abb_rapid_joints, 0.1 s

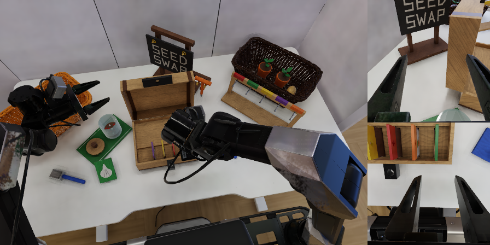R joints 50 116 -84 45 -14 48, 273 -75 142, 34 0 -94, 0 -100 0, 40. L joints 2 135 -64 -62 -67 7, 483 180 190, 39 -92 -6, -92 -39 0, 70. Camera 45 7 757, 46 -9 -89, -18 -98 0
T_ROB_R: MoveAbsJ [50.2,116.1,-84.0,45.3,-14.4,47.8], vmax, fine, tool0;
T_ROB_R: g_MoveTo 40.5;
T_ROB_L: MoveAbsJ [1.5,135.0,-64.0,-62.0,-66.9,7.3], vmax, fine, tool0;
T_ROB_L: g_MoveTo 70.4;

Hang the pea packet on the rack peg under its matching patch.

T_ROB_R: MoveAbsJ [49.9,117.2,-83.6,43.9,-14.7,47.9], vmax, fine, tool0;
T_ROB_R: g_MoveTo 40.1;
T_ROB_L: g_MoveTo 70.8;
